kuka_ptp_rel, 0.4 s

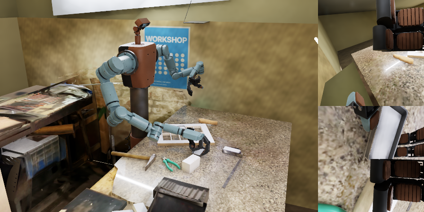R joints 125 -68 19 50 -76 -37 -54, 553 -353 28, -5 -8 -100, -93 36 2, 51, tips -72 -70 110, -85 -135 118, -60 -142 115, -14 -82 62, 5 -92 53. L joints -93 -51 -125 80 -103 -132 -16, 355 425 181, 93 1 -37, 0 -100 -3, 147, tips -81 47 121, -118 210 87, -92 222 82, -12 82 61, 8 92 53. Torso joints 380. Base. Camera 891 -1796 843, -35 87 -34, 93 38 0

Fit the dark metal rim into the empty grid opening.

R: PTP_REL {A1 -1.32, A2 0.51, A3 3.49, A4 15.85, A5 16.23, A6 0.61, A7 -26.69}
R: GRIP(44.1)
SET_base({forward 0.0, left 0.0, turn_left -0.05})
